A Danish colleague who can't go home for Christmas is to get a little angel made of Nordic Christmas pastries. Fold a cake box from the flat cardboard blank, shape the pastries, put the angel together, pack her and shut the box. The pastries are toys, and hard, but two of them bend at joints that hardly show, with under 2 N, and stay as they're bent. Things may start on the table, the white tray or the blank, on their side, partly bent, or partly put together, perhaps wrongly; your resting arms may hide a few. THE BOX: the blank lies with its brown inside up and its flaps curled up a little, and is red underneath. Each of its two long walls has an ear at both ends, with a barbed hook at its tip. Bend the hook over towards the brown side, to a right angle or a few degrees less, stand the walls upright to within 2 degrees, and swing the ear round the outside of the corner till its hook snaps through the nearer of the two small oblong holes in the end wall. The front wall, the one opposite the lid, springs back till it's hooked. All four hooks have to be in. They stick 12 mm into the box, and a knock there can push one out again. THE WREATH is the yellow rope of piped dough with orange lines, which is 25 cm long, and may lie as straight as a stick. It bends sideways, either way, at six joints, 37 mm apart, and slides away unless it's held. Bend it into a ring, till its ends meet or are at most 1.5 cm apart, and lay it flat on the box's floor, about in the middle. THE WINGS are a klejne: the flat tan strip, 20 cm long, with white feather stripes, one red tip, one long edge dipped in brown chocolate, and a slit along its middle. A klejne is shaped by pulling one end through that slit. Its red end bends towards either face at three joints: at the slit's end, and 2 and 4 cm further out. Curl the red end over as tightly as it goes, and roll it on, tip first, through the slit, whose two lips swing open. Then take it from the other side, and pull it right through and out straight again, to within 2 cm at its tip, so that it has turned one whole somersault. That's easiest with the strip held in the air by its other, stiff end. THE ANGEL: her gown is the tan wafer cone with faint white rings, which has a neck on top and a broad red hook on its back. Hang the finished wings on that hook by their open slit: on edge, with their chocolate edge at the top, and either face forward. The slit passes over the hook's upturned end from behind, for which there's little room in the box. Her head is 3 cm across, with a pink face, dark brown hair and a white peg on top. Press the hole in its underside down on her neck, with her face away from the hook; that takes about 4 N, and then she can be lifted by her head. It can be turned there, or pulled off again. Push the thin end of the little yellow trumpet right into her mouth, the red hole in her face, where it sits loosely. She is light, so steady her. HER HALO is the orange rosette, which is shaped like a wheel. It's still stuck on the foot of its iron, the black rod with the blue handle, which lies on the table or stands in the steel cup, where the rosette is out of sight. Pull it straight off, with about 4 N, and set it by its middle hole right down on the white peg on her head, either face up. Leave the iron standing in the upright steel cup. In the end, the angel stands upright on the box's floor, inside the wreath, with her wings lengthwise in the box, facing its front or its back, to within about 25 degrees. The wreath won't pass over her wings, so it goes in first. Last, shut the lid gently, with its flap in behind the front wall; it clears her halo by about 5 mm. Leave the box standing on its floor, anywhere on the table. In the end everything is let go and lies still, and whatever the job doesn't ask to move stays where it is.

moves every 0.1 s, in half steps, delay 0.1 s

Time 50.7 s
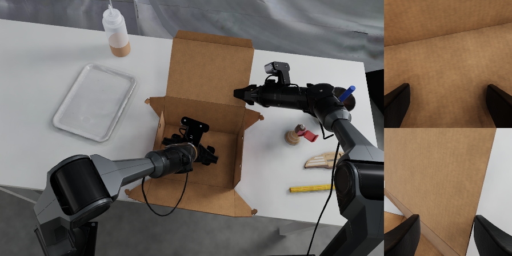C565 R544684366434562542575553539052 L513716336519587546593498465079

R472454434527474488500 L485520493497496506500
R470456432525476490500 L484520495496496504500
R468462433519480492500 L483520493496496504500
R468466431514484495500 L486520495497496506500
R466470433508488499500 L484520495497496506500
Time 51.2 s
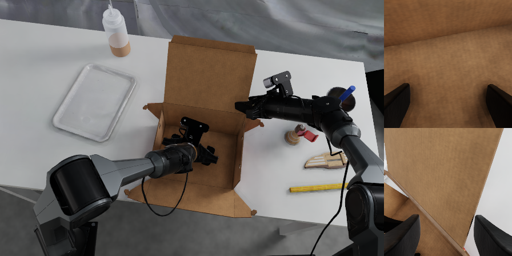C565 R544679355435562544574539555052 L512716336519587545594498465079

R466474433506490501500 L486520495497496506500
R480484458502494502500 L488518495496496504500
R490492479 L488518495496496504500
R495494492 L488516495496496504500
R497494494 L488516495496496504500
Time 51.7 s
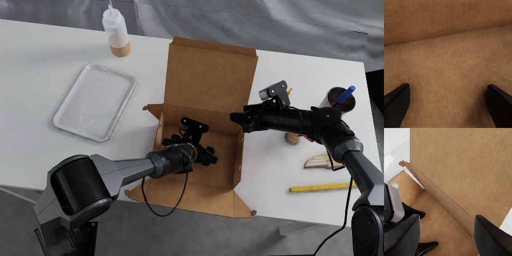C565 R539676346432561541570538560053 L512716336518587545594498465079

R499498510 L488518495496496504500
R500500524 L488516495496496504500
R503504534 L488516495496496504500
R502506526 L488518495496496504500
R504508522 L488518495496496504500
R504506520 L488516495496496504500
R504506520 L488516495496496504500
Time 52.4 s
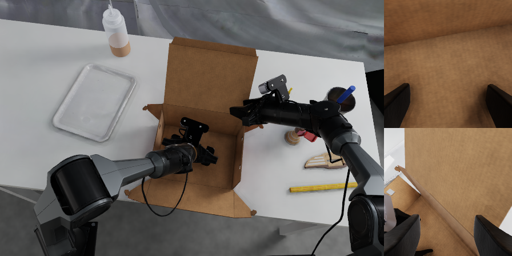C565 R539676351432560542570538560053 L512716336518587545594498465079

R504508518 L488518495496496504500
R504508518 L488518495496496504500
R504508518 L488516495496496504500
R503506516 L488516495496496504500
R503506510 L488518495496496504500
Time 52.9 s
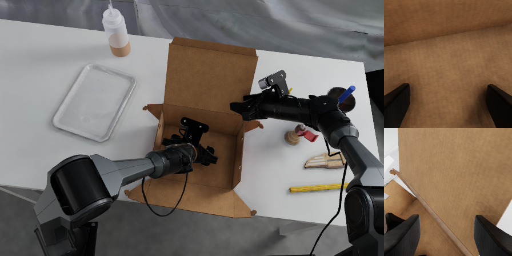C565 R540677355432560542570538561053 L512716336518587545594498465079

R502504504 L488518495496496504500
R502504500 L488516495496496504500
R502504500 L488516495496496504500
L488518495496496504500
R502504500 L488518495496496504500
L488516495496496504500
L488516495496496504500
L488516495496496504500
L488518495496496504500
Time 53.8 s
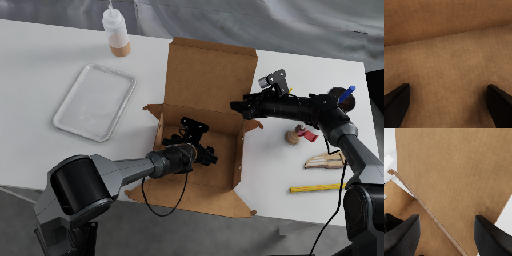C565 R540677355432560542570538560053 L512716336518587545594498465079

L488518495496496504500
L488516497496496504500
L488516497496496504500
R497496484 L488516495496496504500
R493494470 L488516495496498504500
R492490457 L488516495496496504500
R490484451 L488516497496496504500
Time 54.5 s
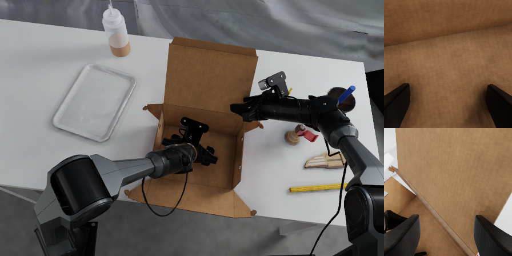C565 R540678353432561540570539560053 L512716336518587545594498465079

R490482451 L488516497496496504500
R490482453 L488516495496496504500
R491484471 L488516497496496504500
R495488486506502499500 L488516497496496504500
R496490496506502499500 L488516495496496504500
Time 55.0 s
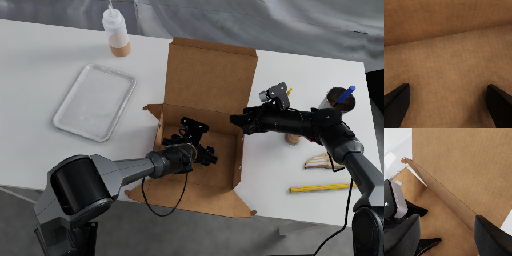C565 R539676344431561540570540559053 L512716336518587545594498465079

R498492498 L488516495496498504500
R499496514 L488516497496496504500
R501500530 L488516497496496504500
R502502542 L488516495496496504500
R502506542 L488516495496496504500
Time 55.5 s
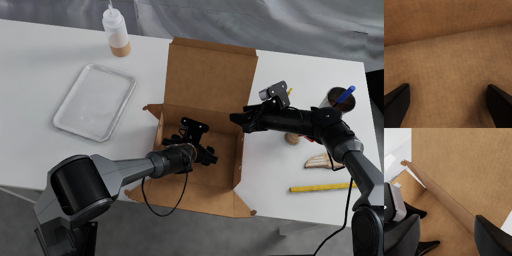C565 R539676346432560541570539560053 L512716336518587545594499465079

R503506534 L488516497496496504500
R502504522 L488516497496496504500
R504502518 L488516497496496504500
R502502518 L488516495496496504500
R504502520 L488516495496496504500
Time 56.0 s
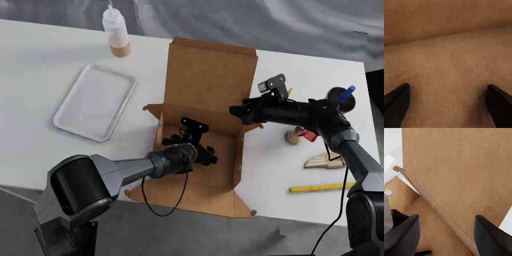C565 R539677352432560541570539560053 L512716336518587545594499465079

R504504518 L488516497
R504504518 L488514497
R501504514 L488514497
R501502508 L488516495
L488516495
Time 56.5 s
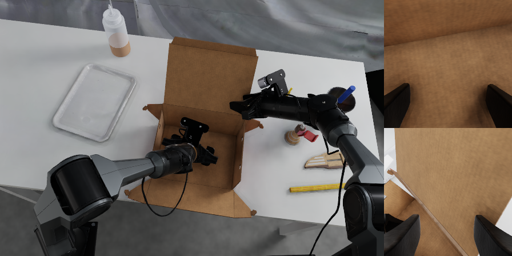C565 R540677356432560542570538560053 L512716336518587545594499465079

L488516495
L488514497
L488514497
L490514497
L490514495
L490514495
L490514497
L490514497
L488514497
L488514497
L490514497
R499496484 L490514495
R495494468 L490514495
R494490454 L490514497
R492482451 L488514497
R492478453 L488514497
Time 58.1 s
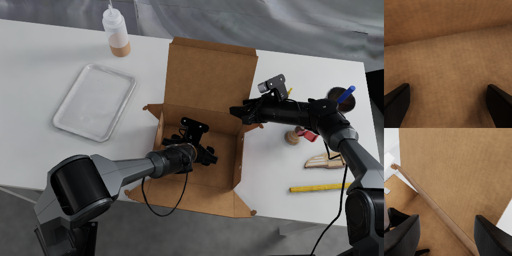C565 R540678351432561540570539559053 L512716336518587545594499465079

R492478453 L490514497
R491484469 L490514495
R492488483 L490514495
R495490494 L490514497
R496492498 L488514497
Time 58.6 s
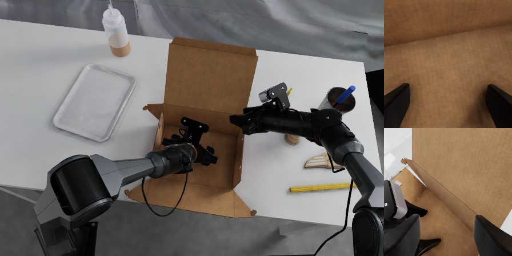C565 R539676344432561540570540559053 L512716336518587545594499465079

R499494514 L490514497
R501498530 L490514497
R502500540 L490514497
R502506540 L488514497
R501506532 L490514497
R502504520 L490514495
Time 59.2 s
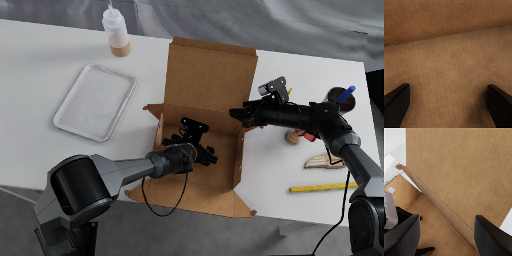C565 R539676350432560541570539560053 L512716336518587545594499465079

R501502516 L490514495
R501502516 L490514497
R501502516 L488514497
R501502516 L488514497
R501502516 L490514497
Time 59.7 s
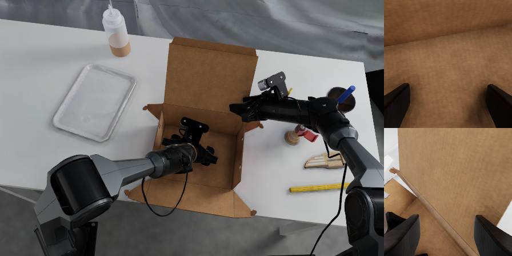C565 R540677354432560542571538560053 L512716336518587545594499465079

R501502512 L490514495
R501500506 L490514495
L488514497
L488514497
L490514497
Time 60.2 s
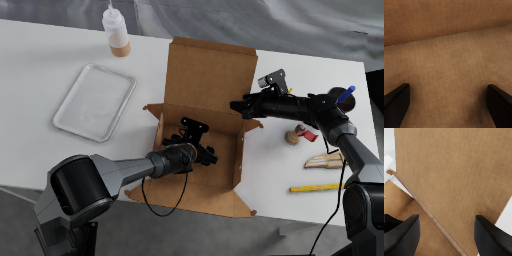C565 R540678356432560542570538560053 L512716336518587545594499465079

L490514495
L490514495
L490514497
L488514497
L488514497
L490514497
L490514495
L490514497
L488514497
R524498494 L488514497
R549496488 L490514497
R554488495499498508500 L490514495
R545482504497494516500 L490514495
R518482519496492524500 L490514497
R499488530494492527500 L488514497
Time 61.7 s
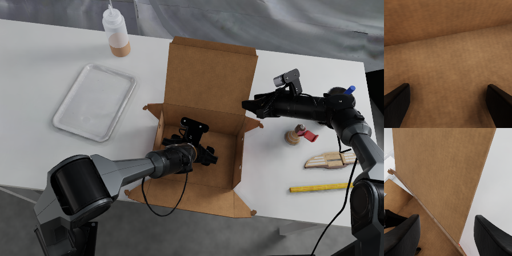C565 R549676356427556539567545560053 L512716336518587545594499465079

R473504531496496520500 L488514497
R456514528499498512500 L490514497
R446522527501500506500 L490514495
R440526529 L490514497
R458512506508498497500 L488514497
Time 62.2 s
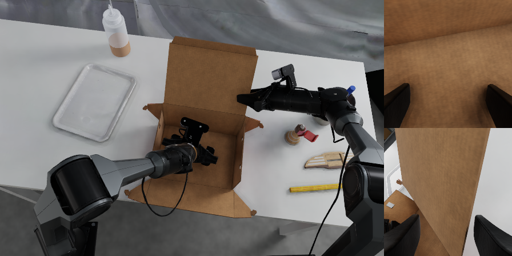C565 R542679362422551536561552560053 L512716336518587545594499465079

R476496480514496495500 L490514497
R486484459519492492500 L490514497
R492474451521490492500 L490514497
R489470447520490494500 L490514497
R487468443516492497500 L490514495
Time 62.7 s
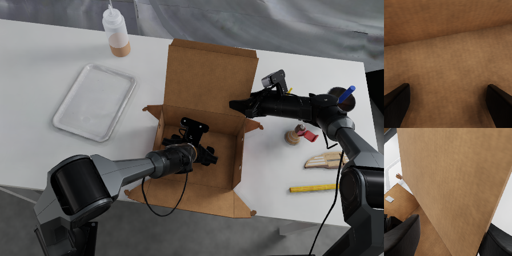C565 R539680357423552537561545565053 L512716336518587545594499465079

R485468443512494499500 L490514497
R483468441508496501500 L490514497
R482470457506496503500 L490514497
R482472474506496503500 L490514499
R483474485506494503500 L490514499
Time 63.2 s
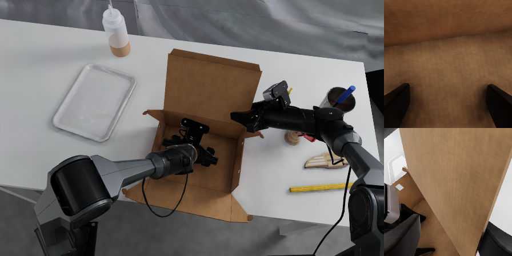C565 R539678348424553538562541567053 L512716335518587545594499465079

R481476488504494504500 L490514499
R484478501505494506500 L490514499
R485482513505494506500 L490514499
R486484521505494506500 L490514499
R487492515502496504500 L490514499
R491500513 L490514499
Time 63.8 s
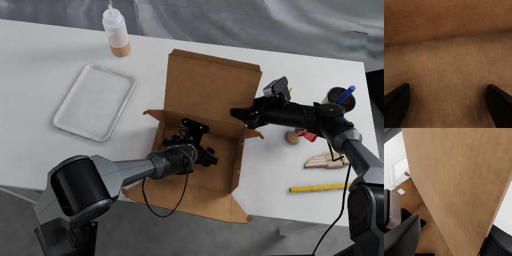C565 R539676350423551538560540569053 L512716335518587545594499465079

R493502513 L490514499
R495504516 L490514499
R495504516 L490514499
R495504514 L490514499
R495504514 L490514499
